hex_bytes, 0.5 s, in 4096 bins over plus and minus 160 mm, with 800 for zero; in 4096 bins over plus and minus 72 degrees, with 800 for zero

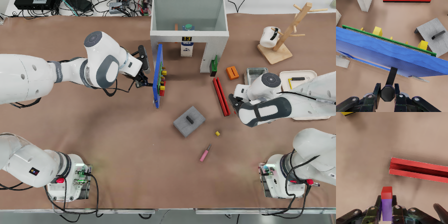R 377 998 388, 1 100 4, -40 -4 91, 17. L -115 832 470, 38 92 8, 23 -1 -97, 23. Camera 1043, -1 94 35, 100 1 0

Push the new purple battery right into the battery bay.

8FD8B75A88CF85CA1DFF5800800800800800800FFF
